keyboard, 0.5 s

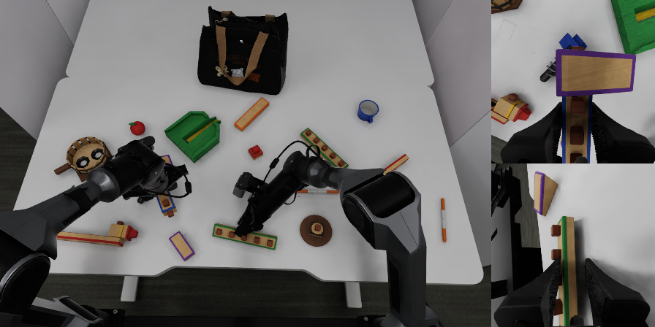R -8 825 232, -61 67 -43, 19 65 74, 30. L -199 744 304, -8 98 17, 91 0 42, 31. Camera 848, 0 90 45, 100 0 0

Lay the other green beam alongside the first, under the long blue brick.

R> d42 r24 w36 i2 e3 l4 L> x31
